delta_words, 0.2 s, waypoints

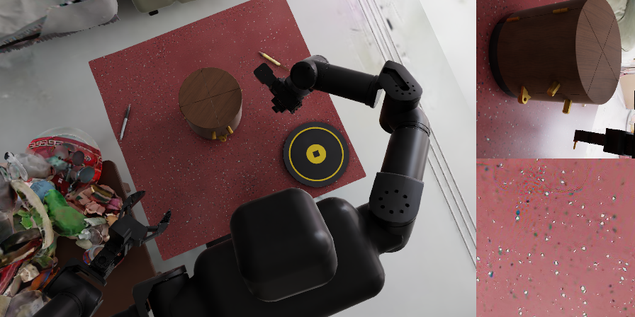R 164 1279 362, 11 99 12, 74 -16 66, 13. L -233 1109 28, 50 47 73, 82 0 -57, 86. Camera 1349, 0 99 13, 100 0 0

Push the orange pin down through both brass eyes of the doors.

R left 25 up 7 near 22 tipaway 6 ccw 2 tipleft 8 close 13 L right 0 close 1
